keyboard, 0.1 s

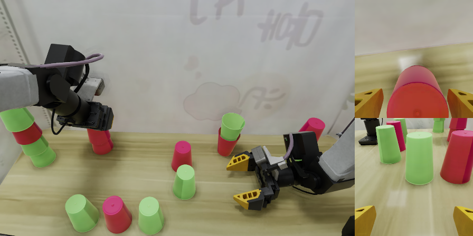R 155 500 277, -98 19 -6, -6 2 100, 75. L -215 431 413, 6 87 48, 99 0 -13, 61. Camera 544, 2 71 71, 100 -2 0

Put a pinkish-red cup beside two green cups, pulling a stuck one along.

L> x24
